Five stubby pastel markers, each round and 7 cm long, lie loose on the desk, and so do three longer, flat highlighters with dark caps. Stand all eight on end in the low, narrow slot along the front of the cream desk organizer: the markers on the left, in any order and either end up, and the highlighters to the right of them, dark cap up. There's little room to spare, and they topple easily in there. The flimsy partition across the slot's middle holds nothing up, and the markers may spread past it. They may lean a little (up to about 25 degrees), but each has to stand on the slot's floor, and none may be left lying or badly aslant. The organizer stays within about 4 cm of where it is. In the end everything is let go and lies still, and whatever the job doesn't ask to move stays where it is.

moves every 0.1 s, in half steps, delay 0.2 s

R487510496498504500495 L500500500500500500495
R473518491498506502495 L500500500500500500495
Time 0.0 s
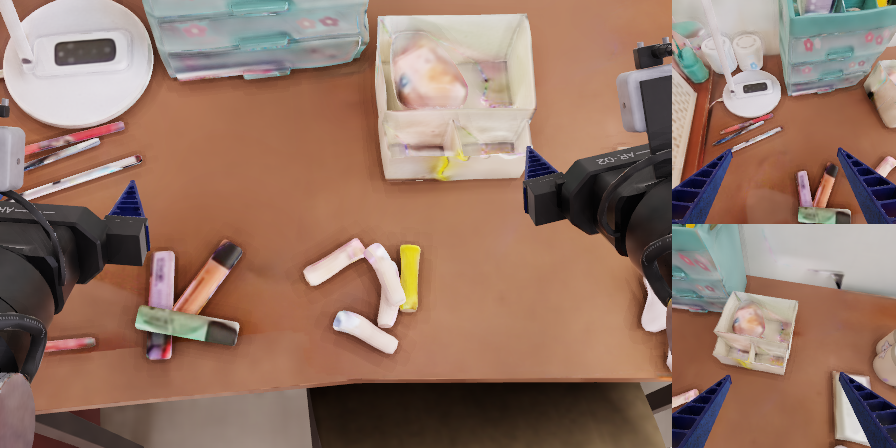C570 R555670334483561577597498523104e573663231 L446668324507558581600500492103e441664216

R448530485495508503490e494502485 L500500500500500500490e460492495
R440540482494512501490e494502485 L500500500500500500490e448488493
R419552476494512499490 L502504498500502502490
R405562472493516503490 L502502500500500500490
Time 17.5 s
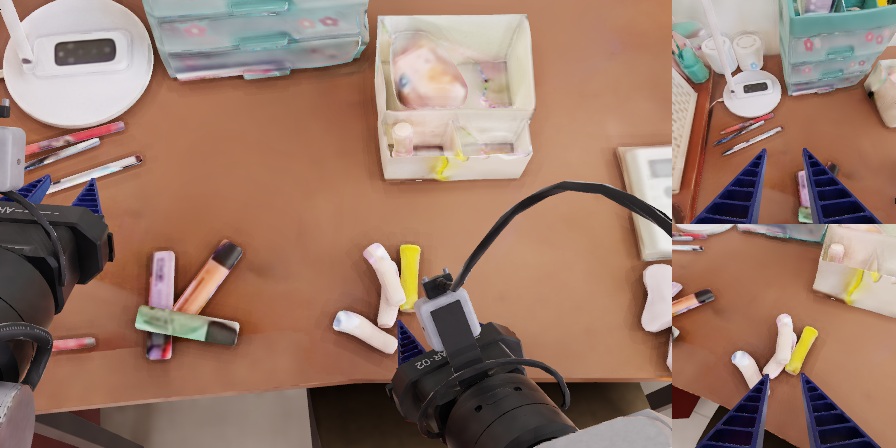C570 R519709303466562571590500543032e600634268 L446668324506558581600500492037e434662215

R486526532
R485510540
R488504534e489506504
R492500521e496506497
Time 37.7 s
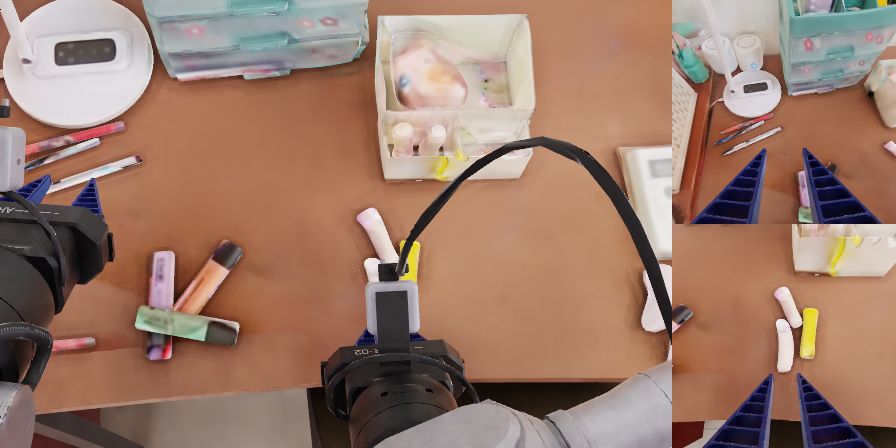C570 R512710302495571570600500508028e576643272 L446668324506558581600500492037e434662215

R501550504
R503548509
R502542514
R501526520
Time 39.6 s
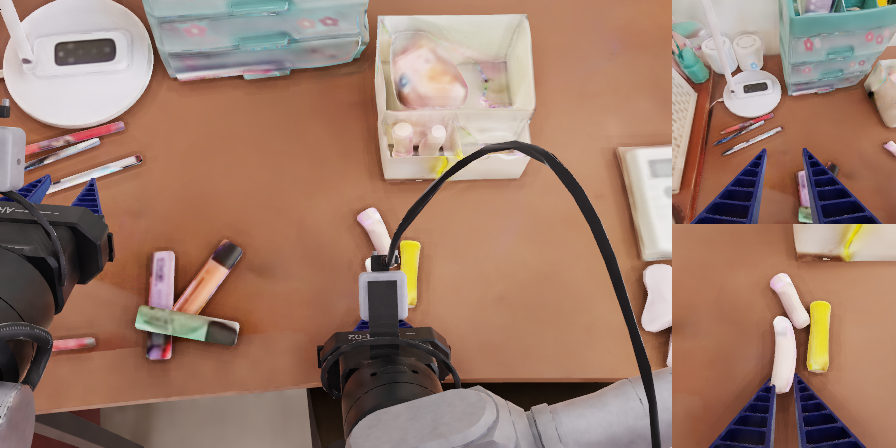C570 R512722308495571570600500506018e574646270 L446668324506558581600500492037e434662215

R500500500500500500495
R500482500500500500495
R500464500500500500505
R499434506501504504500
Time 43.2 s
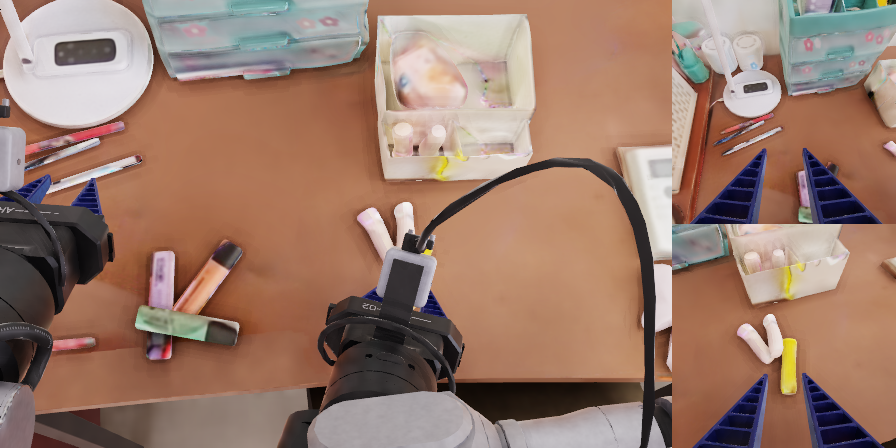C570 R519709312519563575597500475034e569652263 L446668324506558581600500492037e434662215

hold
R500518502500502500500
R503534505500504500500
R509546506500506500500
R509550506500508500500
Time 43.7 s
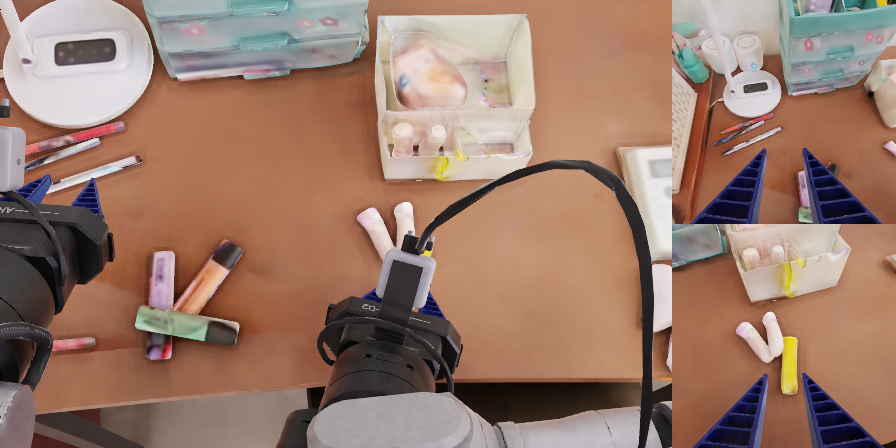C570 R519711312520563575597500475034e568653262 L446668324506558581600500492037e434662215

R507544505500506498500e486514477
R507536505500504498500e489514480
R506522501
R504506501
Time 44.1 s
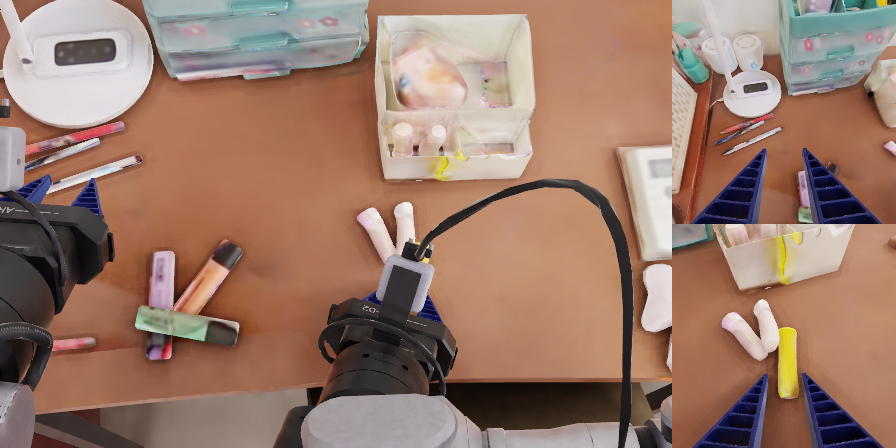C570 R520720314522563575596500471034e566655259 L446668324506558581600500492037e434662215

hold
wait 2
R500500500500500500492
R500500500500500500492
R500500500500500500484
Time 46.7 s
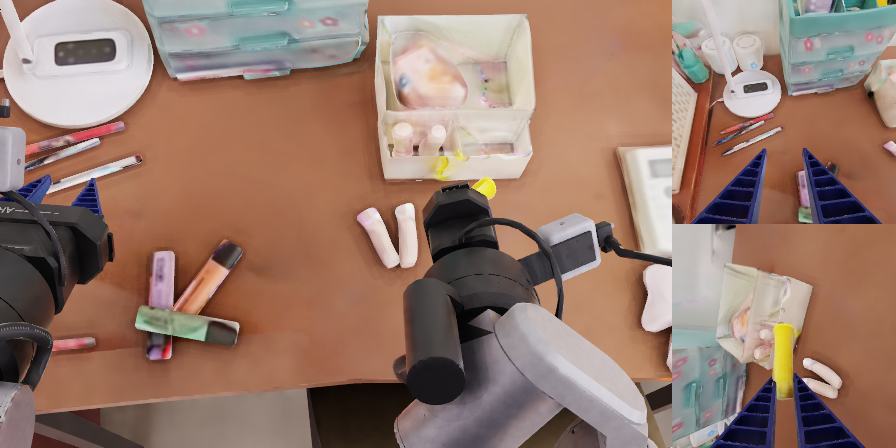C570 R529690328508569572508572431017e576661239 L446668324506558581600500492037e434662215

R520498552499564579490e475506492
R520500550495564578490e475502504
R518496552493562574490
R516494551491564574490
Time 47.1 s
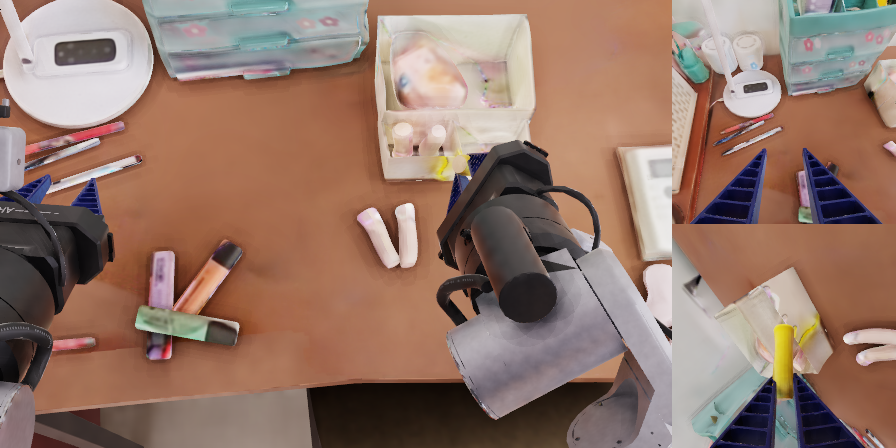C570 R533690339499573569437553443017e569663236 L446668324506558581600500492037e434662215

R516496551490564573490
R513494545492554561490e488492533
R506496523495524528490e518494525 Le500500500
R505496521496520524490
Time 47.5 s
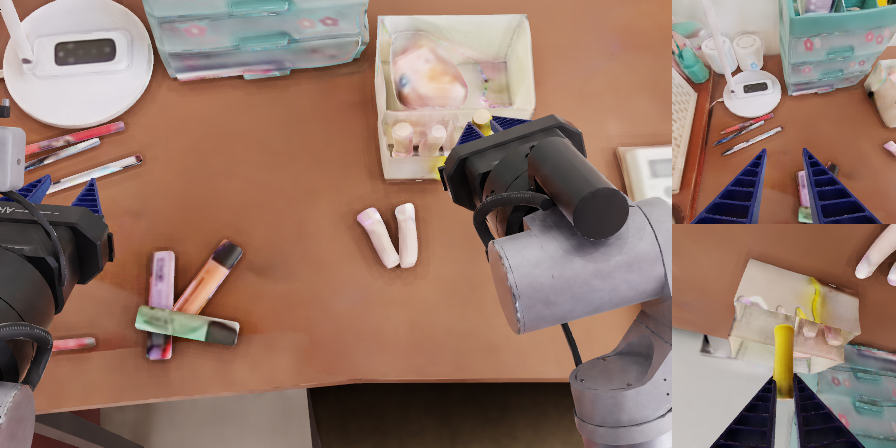C570 R536689349491574566402505481017e561662239 L446668324506558581600500492037e434662215

R501498520495526530490
R503496519496522526490e509494520
R500498510498510512490e520496516
hold
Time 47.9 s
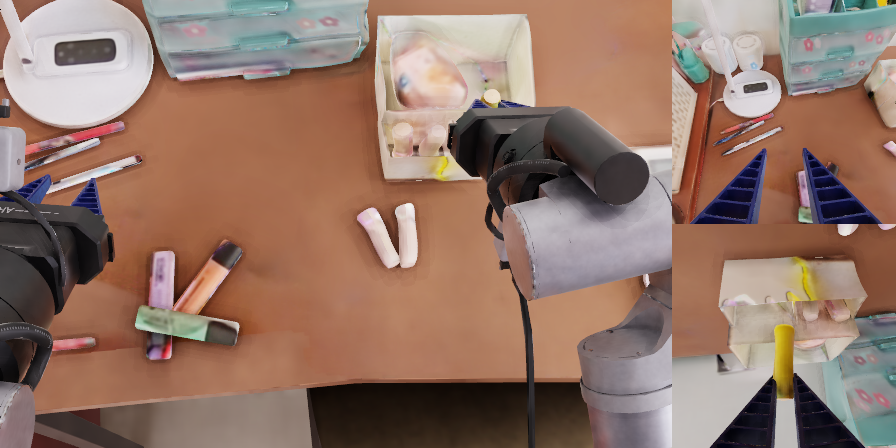C570 R538688352489575565401489495017e561662242 L446668324506558581600500492037e434662215

R494500499
hold
hold
hold
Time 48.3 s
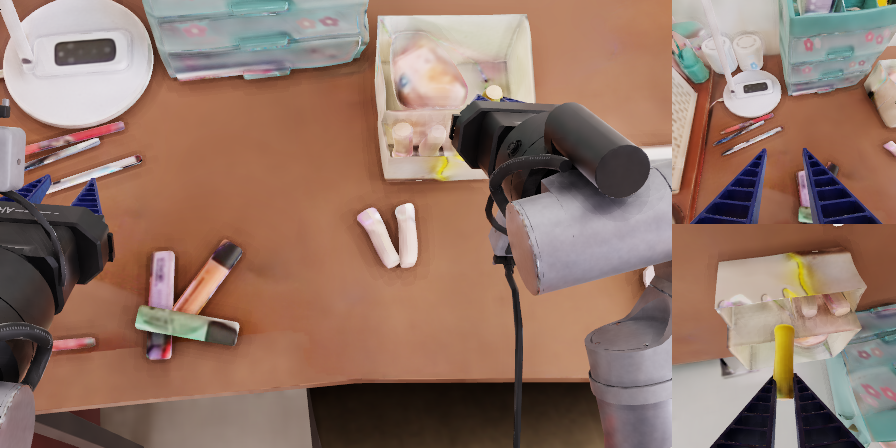C570 R538689353488575565401487497017e564661243 L446668324506558581600500492037e434662215

hold
R500518500
R500536500
R500560498e527500495
R500568502e533500499
R499568504
R497562504
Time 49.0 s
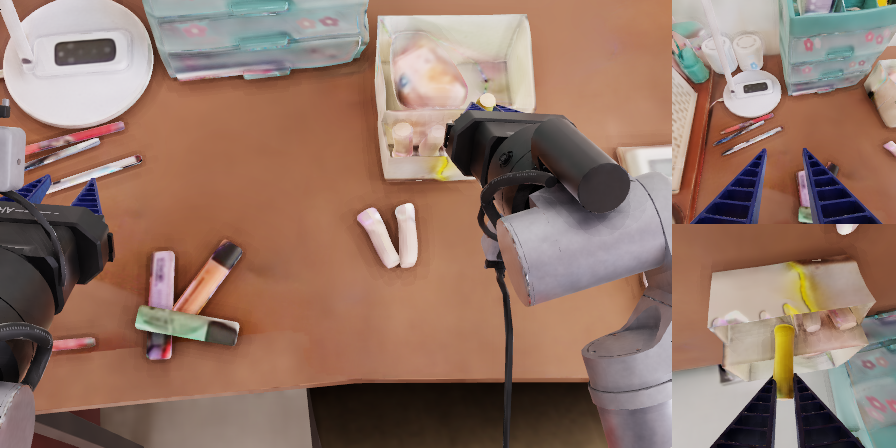C570 R538698354488574566401487497017e565662242 L446668324506558581600500492037e434662215

R496548501497500491490
R490536498499500484490e509494518
R486516500499500492490e515494517
R496506499
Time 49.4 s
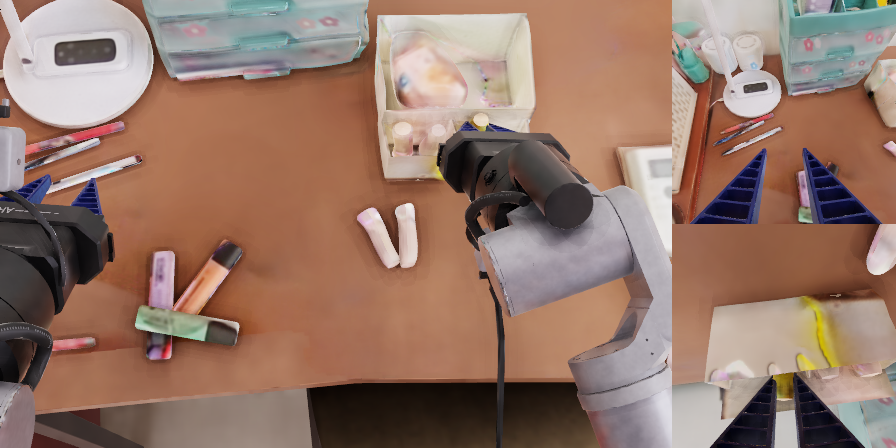C570 R536708355493575566400492498017e567661243 L446668324506558581600500492037e434662215

hold
hold
hold
R500500500500500500514
R500500500500500500508
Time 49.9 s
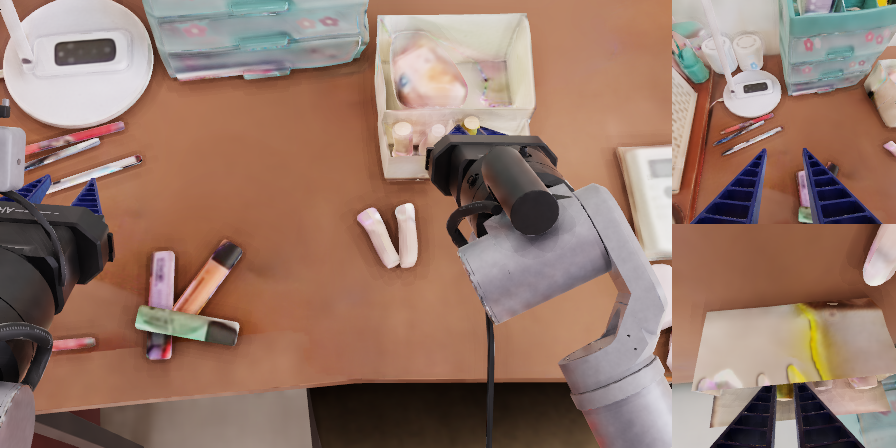C570 R536708355493575565400493498017e568661244 L446668324506558581600500492037e434662215

hold
hold
hold
hold
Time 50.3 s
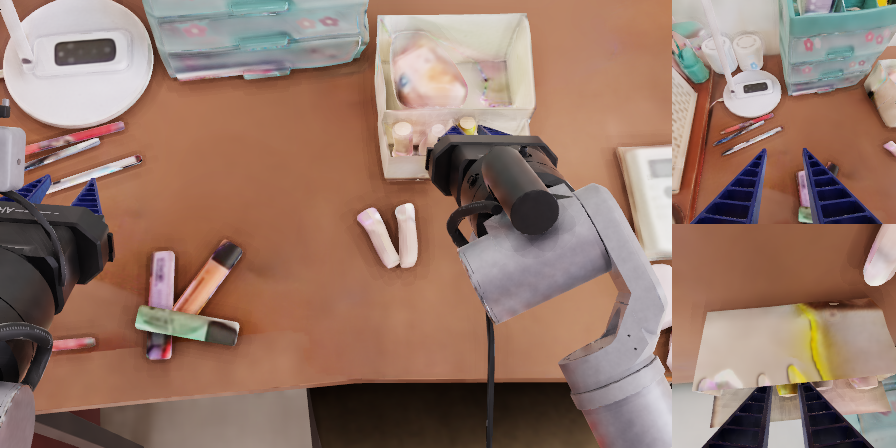C570 R536708355493575565400493498025e568661244 L446668324506558581600500492037e434662215

hold
R500480500
R500462500
R495450493505482485500
R493450483505464468500e566484519
R485476467508446453500e580480516
R480496460512430439500
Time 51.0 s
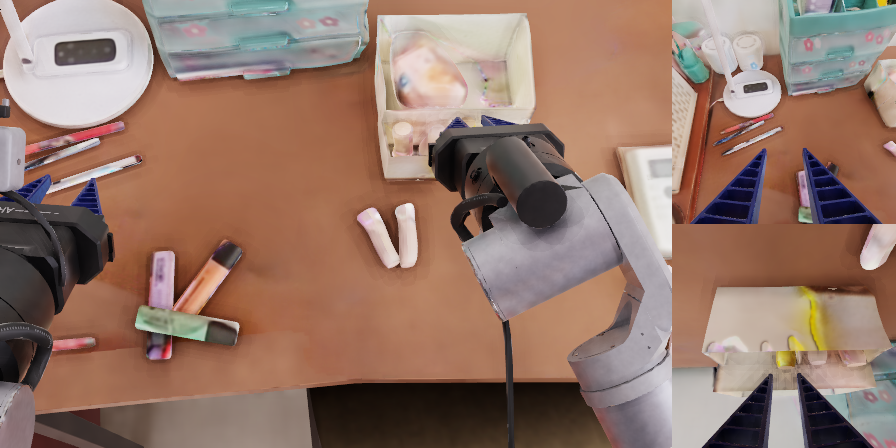C570 R535700353494576565401505485025e574659246 L446668324506558581600500492037e434662215

R478514450509426435500
R482514452512428431500
R478510454512428431500e537482508
R478510454510428431500e529482511
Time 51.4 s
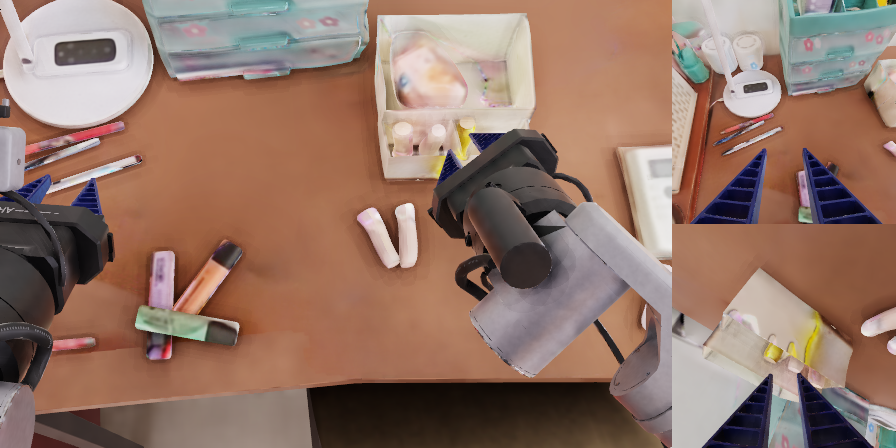C570 R532701344495572569436550442025e588654249 L446668324506558581600500492037e434662215

R479510454510430431500
R481510454512430429500
R479510454510430429500
R479510454510432429500
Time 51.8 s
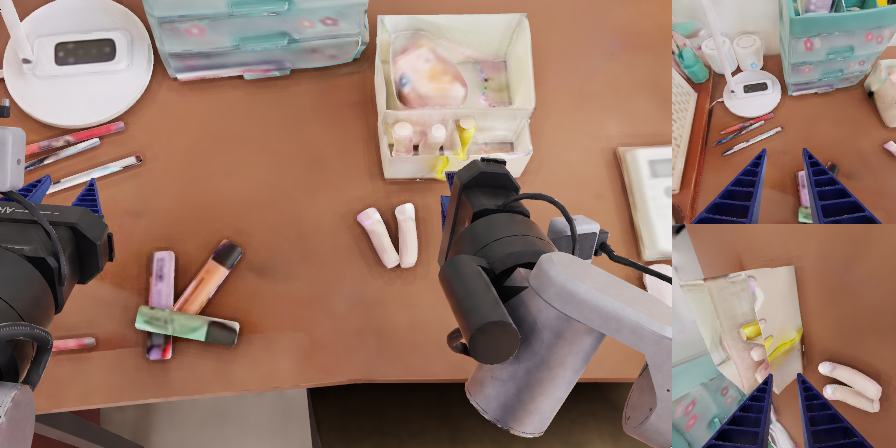C570 R528703335495570571497571430025e593650252 L446668324506558581600500492037e434662215

R477508456510432427500e492490525
R478512454510432427500e482494523
R478510454510436431500
R481510456510438429500
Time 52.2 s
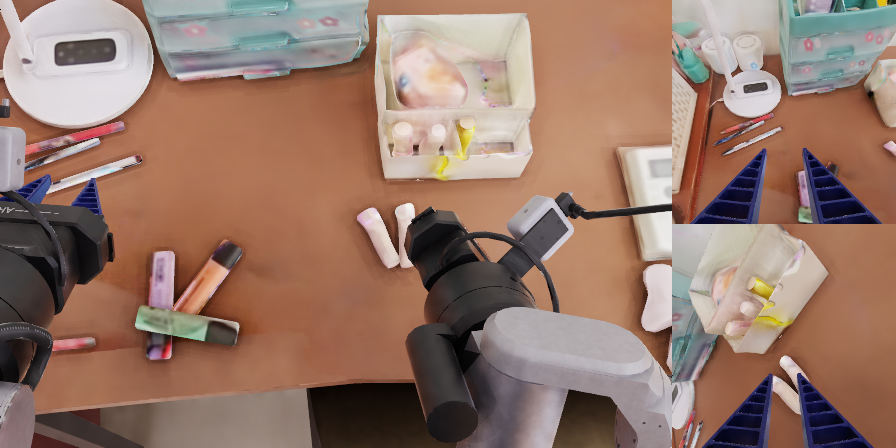C570 R524706324496566575574552458025e593646260 L446668324506558581600500492037e434662215

R480508462508448439500
R483508469507456448500
R488504478504468462500
R491502484502478474500e486508498
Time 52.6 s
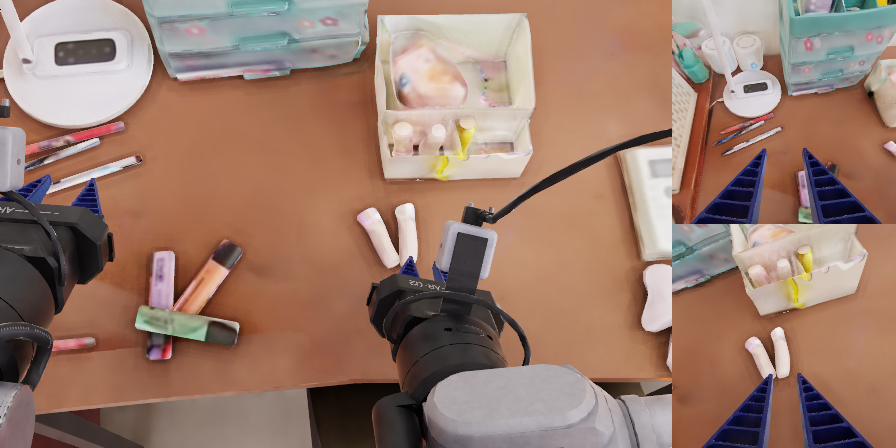C570 R522708317496564577598516491025e588645265 L446668324506558581600500492037e434662215

R495502493502488488500e495510491
R501504496
hold
hold
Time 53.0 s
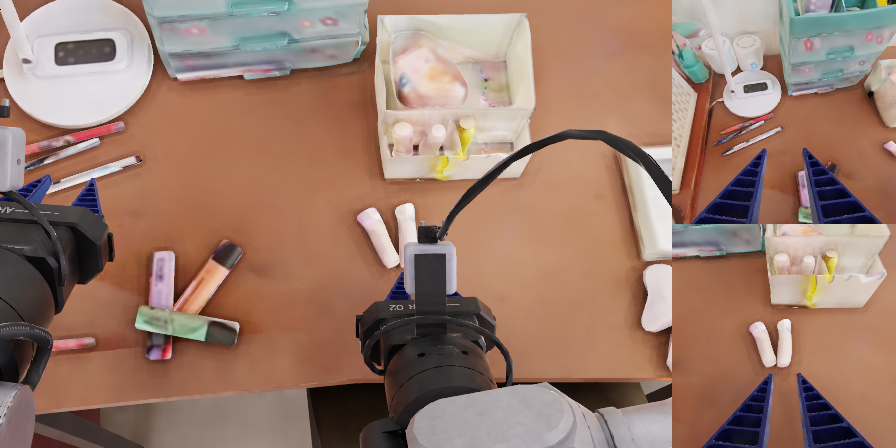C570 R521709314496563578600500505025e586645266 L446668324506558581600500492037e434662215

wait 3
R497518504500502500508
R499534508500504500508
R499550508498504500505
R500558512500506498500
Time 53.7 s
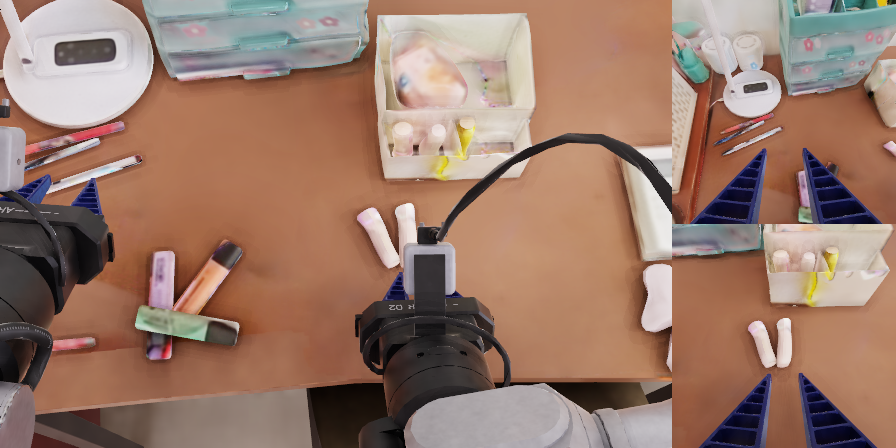C570 R520711315496563578600500504030e585646265 L446668324506558581600500492037e434662215

R500544524
R502528535
R501510541
R500502538
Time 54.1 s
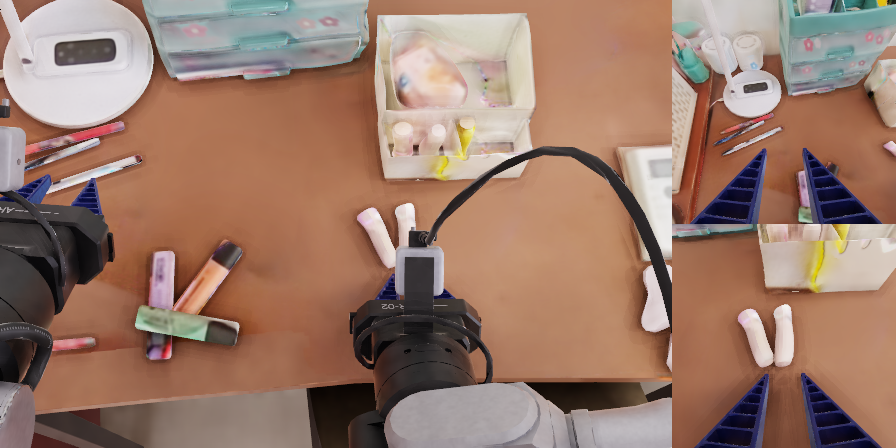C570 R520722319499563578600500502032e581648264 L446668324506558581600500492037e434662215

R498498524
R499498508e499504494
Re501506492
hold
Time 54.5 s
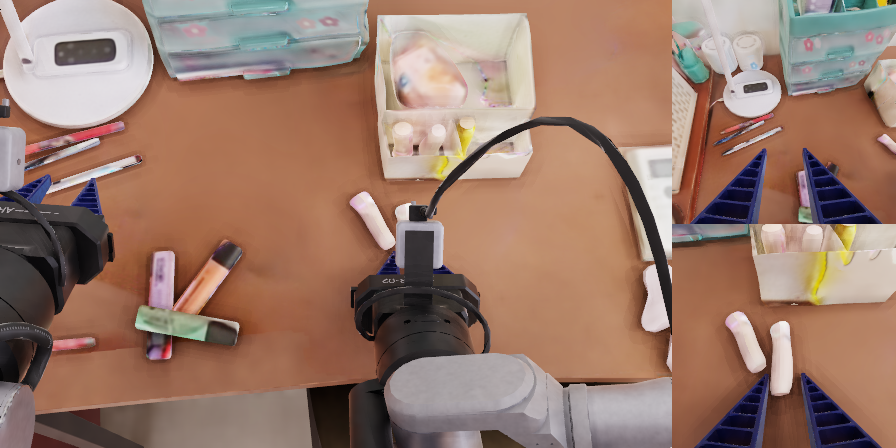C570 R520722324499562578600499502032e580648266 L446668324506558581600500492037e434662215

hold
hold
R498500500500500502492
R500500500500500500492
R502500500500502500484
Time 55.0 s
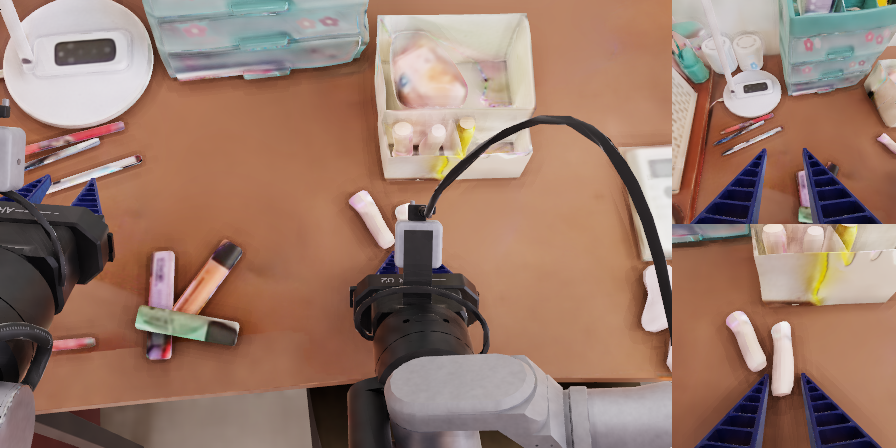C570 R520722324499563578600500502031e580648265 L446668324506558581600500492037e434662215

R500500500500500500484
R500500500500500500487
R500500500500500500489
R500500500500500500493
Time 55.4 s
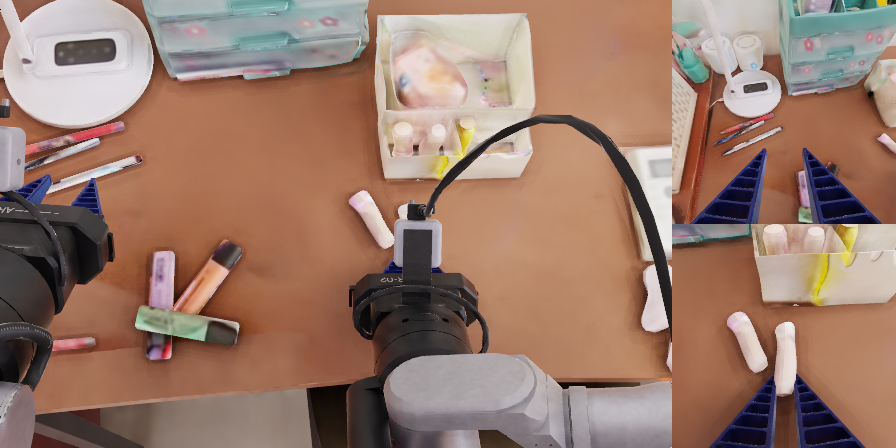C570 R520722324499563578600500501017e580648265 L446668324506558581600500492037e434662215

R500500500500500500493
R500482500500500500493
R500466500
R499440506499504506490
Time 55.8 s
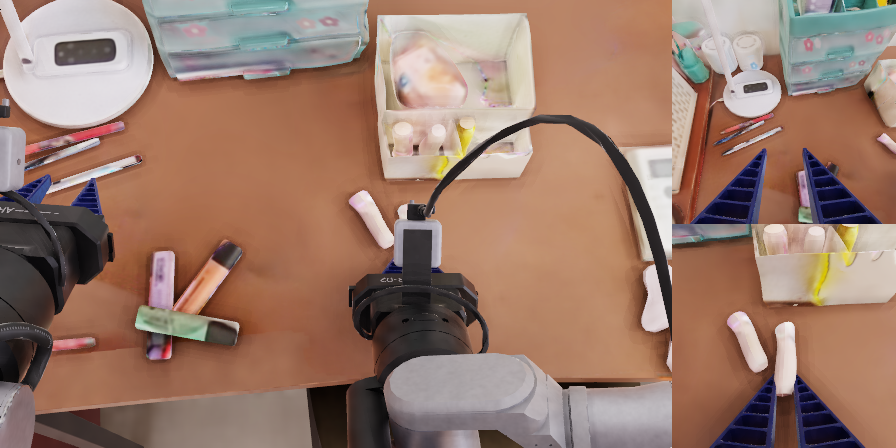C570 R520721324499563578600500501017e581648265 L446668324506558581600500492037e434662215

R497422508498508512490
R495416517498530538490
R496420524495550562490
R504440527493556566490e514522466
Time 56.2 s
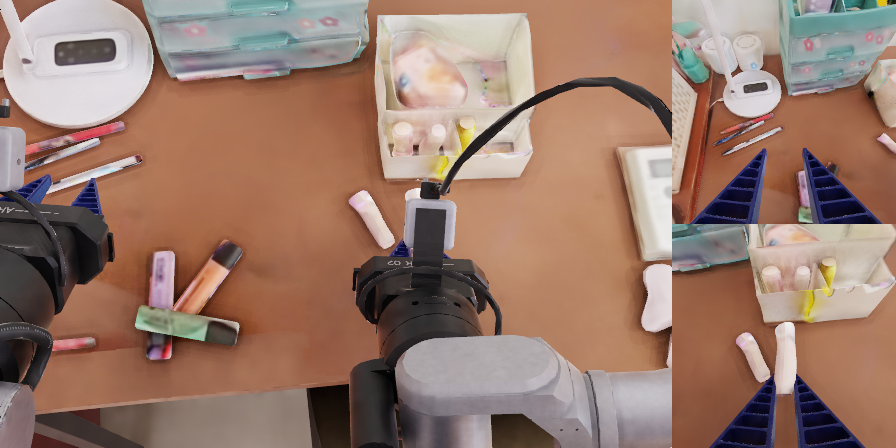C570 R520707326499564577599514490017e584646266 L446668324506558581600500492037e434662215

R504456527493558566490e503530458
R502470525492562570490
R502474527492562570490
R504480527492562568490
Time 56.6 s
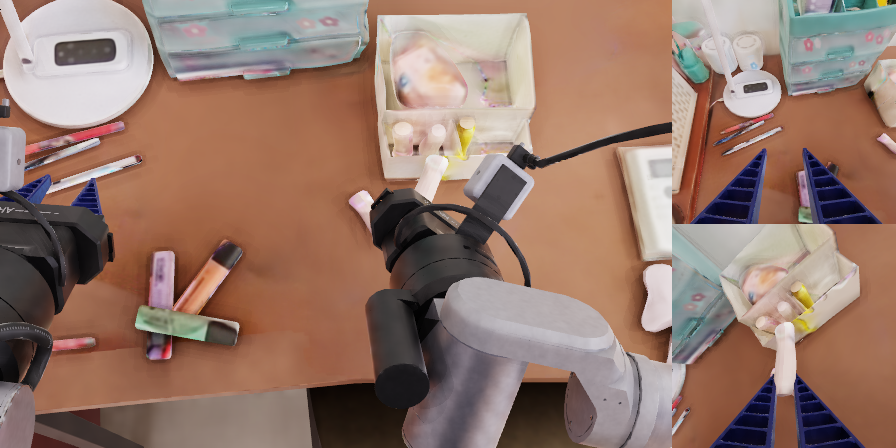C570 R520697331500567574573551454017e585649261 L446668324506558581600500492037e434662215

R504482527492564568490
R504486527492566568490e453534455
R505488527493566566490e446530460
R506492525491566565490
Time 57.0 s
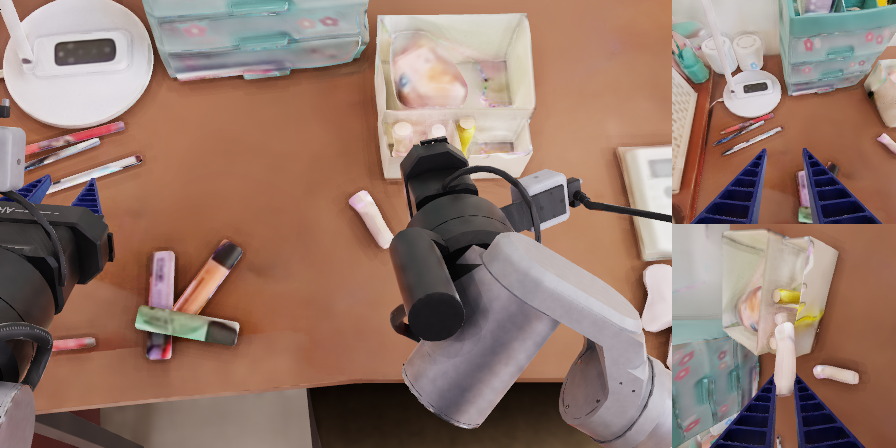C570 R520691338499571571502571429017e578656252 L446668324506558581600500492037e434662215

R505490529491568563490
R503492529491568563490
R504496527491568563490e456502499
R506498525492568558490e462498508
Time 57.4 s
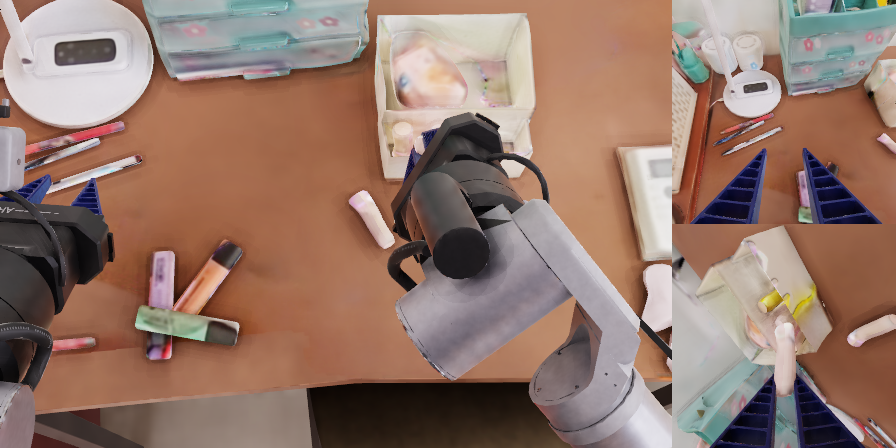C570 R521689344498574567436551442017e567660247 L446668324506558581600500492037e434662215

R501494516497536530490e484496511 Le500500500
R495496505499506506490e510494514 Le500500500
R500496512496528524490
R497494520495546540490
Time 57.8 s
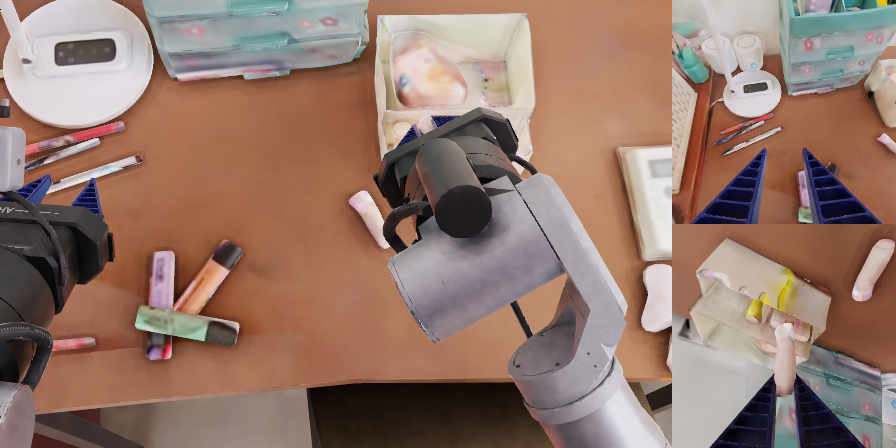C570 R523689347499576565412529464017e561660247 L446668324506558581600500492037e434662215

R498496512498526522490e501494516 Le500500500
R500496510499524520490e514492523
R500496512498526522490
R496494511497520520490
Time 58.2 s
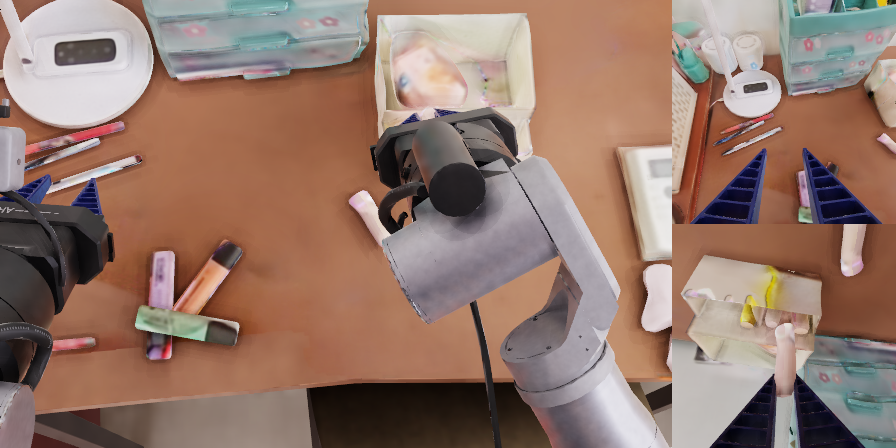C570 R523689349499578563401508489017e560659250 L446668324506558581600500492037e434662215

R499496506498510510490e506494513
R497496504e514496513
hold
R494498501
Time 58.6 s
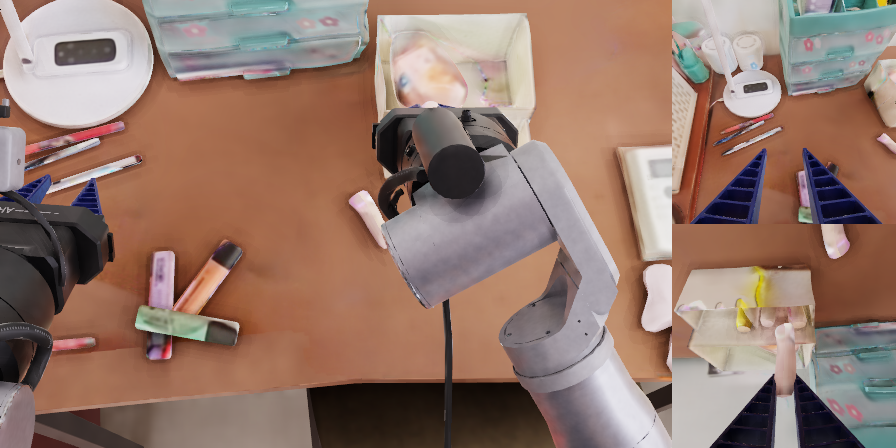C570 R523688350498578562400499498017e559658251 L446668324506558581600500492037e434662215

hold
hold
hold
hold
hold
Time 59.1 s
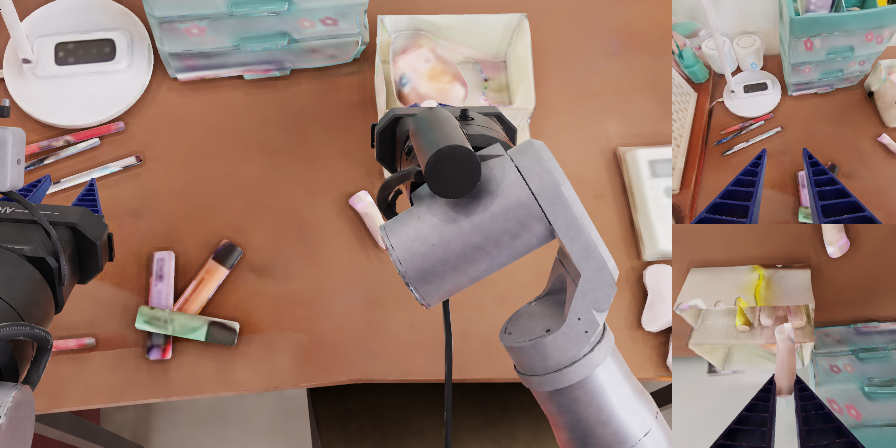C570 R523688351498578562400499497017e560658252 L446668324506558581600500492037e434662215

hold
R500516500
R502534500
R504554499
R506562499e532500501
R505564495e537498506
R505558497
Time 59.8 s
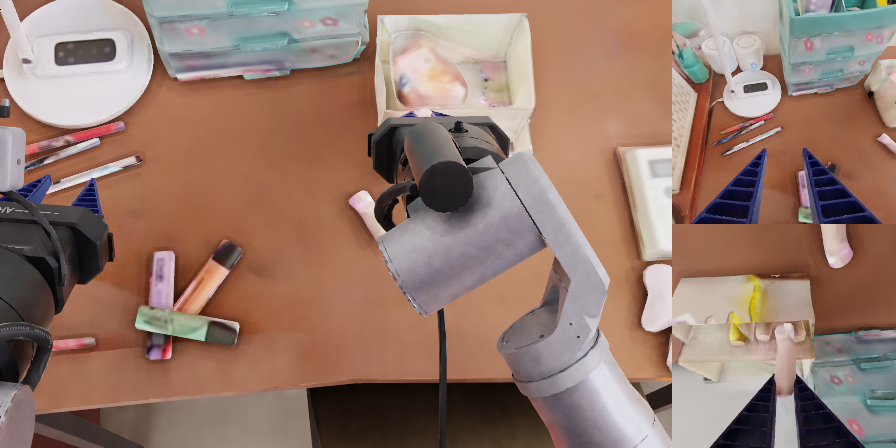C570 R522697351497578562400498498017e562659250 L446668324506558581600500492037e434662215

R501546496
R505536497
R502518498e518494511
R502508498e518494511
